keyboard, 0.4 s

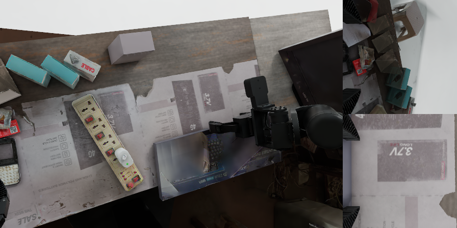R 436 725 -16, -1 100 6, 98 0 22, 105. L -203 580 -110, 2 58 81, 100 2 -4, 105. Camera 732, 33 94 1, 94 -33 0

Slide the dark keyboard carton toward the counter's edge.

R> r40 s23 i6 q6 l3 x1
